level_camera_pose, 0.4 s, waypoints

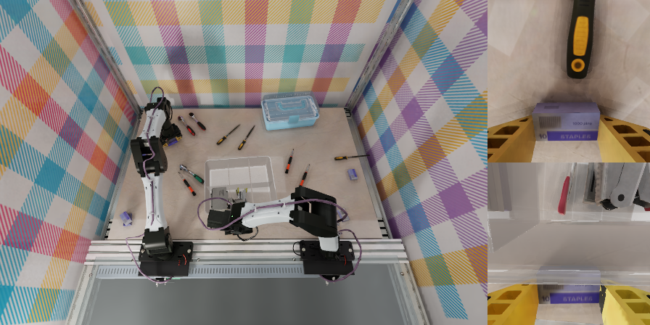R -27 933 256, -2 97 22, 99 0 12, 50. L -363 936 678, -5 100 7, 83 1 56, 50. Camera 950, 0 86 51, 100 1 0
R493733314498597522599500512050 L409734420495600507583501556050

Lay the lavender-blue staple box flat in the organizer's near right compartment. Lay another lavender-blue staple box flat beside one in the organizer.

R498711315486596523596507528039 L420707413499597524598496520038
